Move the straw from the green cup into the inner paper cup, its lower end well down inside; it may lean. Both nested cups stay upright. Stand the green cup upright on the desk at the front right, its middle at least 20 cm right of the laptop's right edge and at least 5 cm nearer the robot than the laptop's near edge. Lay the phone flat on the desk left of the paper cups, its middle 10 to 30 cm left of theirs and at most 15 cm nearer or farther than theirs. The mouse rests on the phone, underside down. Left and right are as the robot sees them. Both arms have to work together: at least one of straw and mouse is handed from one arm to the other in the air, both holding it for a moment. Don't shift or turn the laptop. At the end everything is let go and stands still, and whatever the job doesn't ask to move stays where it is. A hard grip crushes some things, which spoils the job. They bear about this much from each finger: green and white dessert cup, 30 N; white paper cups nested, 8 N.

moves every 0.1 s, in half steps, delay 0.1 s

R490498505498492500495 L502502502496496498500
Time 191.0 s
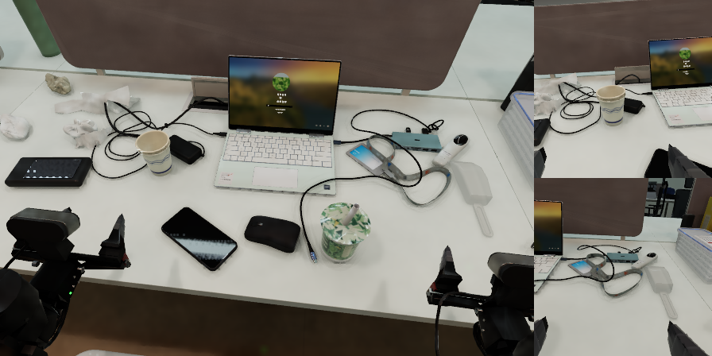C549 R583616314514507599599499486087 L431612330510504599599504490088

R479498512496482500495 L504506502492492499500
R458488522494466499486 L506508505486482495500
R442476529494452499488 L507508507479474494500
R429476534494440499481 L507512509471460490500
R421478535494434499486 L509514511467450487500
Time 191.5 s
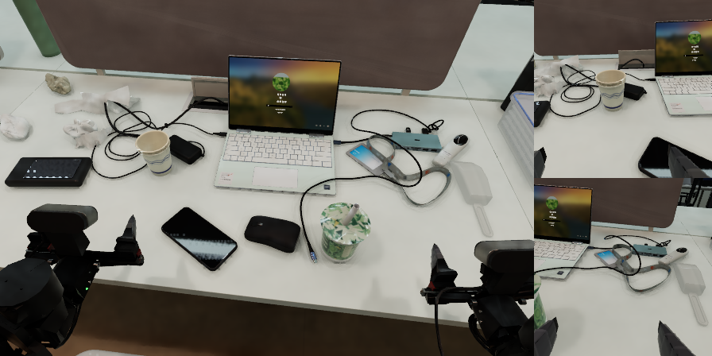C549 R574616319487517598599500513067 L434616332498519598600502501088

R416484529494432499484 L509522511463446485500
R418490523494432499490 L507524509463444485500
R423498516492438497489 L511524507463448485500
R429502514494442497493 L510526503463452487500
R447502508496456498493 L504520500471460490500
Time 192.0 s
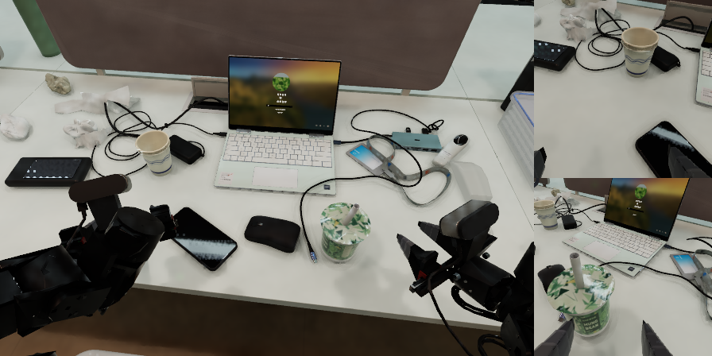C549 R557617326442526577581504559046 L440621335467551580592500538088

R460502503496466500500 L500518496479470494500
R478498500500482500500 L498510494490484495500
R490496497500492500500 L496504496496492498500
R496496498 L496500498
R496496498
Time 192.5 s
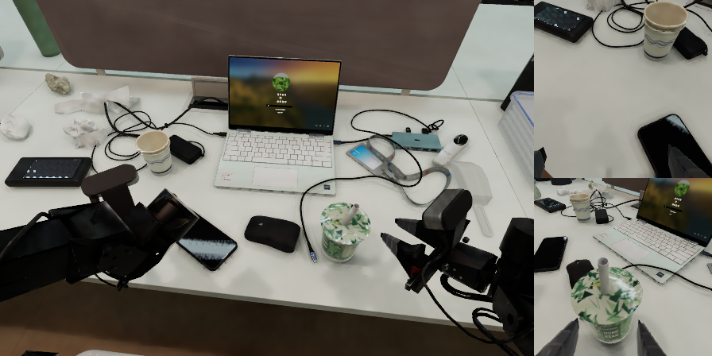C549 R553618326433528569573506569042 L441623335459559570587501550088

R496496498 L496498498
R496496498 L496498498
R496496498
hold
hold
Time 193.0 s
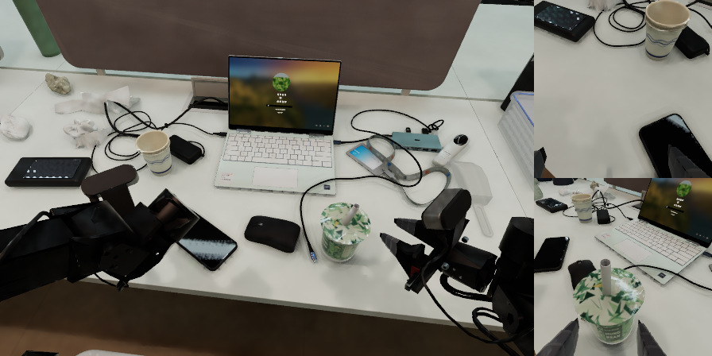C549 R552617326432528568572506569042 L440623335459559569587501550088

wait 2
R493500507502500502500 L508506503496496496500
R485500511 L517514507489490491500
R474500522504502506490 L531532511478482482500
R466502531505504508490 L543544512472476474500
R467500535505504508490 L553556514465470467500
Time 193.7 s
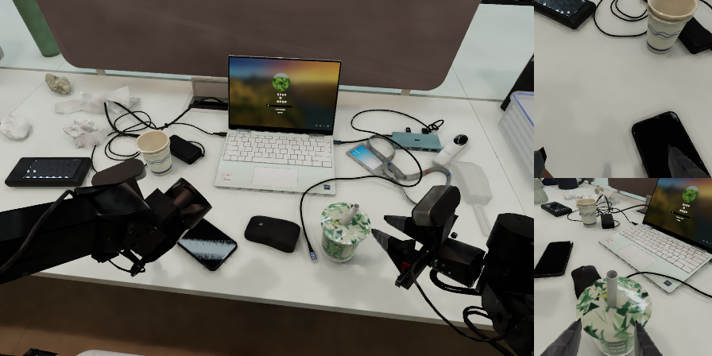C549 R546618330430524567570507571032 L447628339458572556579500561088

R471498535504504506494 L559560515461466463500
R475500532504506504500 L559560513461468465500
R477500532504506504500 L557556509463470469500
R481502532504504502500 L551552506472478476500
R483502532 L547552506478484482500
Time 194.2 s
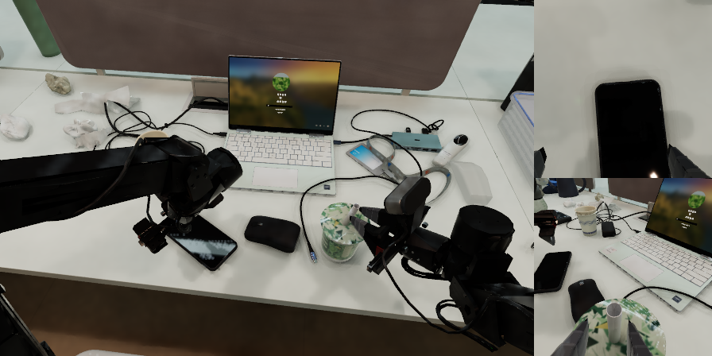C549 R539619336429522567570507571028 L460641344467591527564500577088

R492498519 L537544505487492489500
R502496506 L531538505494496495500
R506498501500504500472 L520520502
R504498502500504500472 L512508499
R504502502500504500486 L506502496
